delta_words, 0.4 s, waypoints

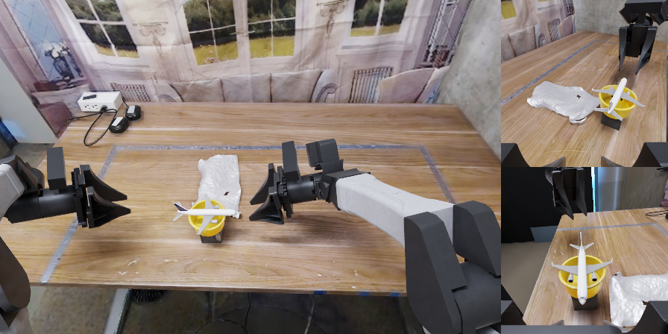R 3 560 395, -96 27 2, 4 7 100, 44. L -295 533 393, 86 28 43, 45 -1 -89, 40. Camera 669, -1 72 69, 100 1 0

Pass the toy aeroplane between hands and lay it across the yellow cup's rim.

R right 44 up 36 near 24 tipaway 1 ccw 1 tipleft 1 open 1 L right 0 close 1
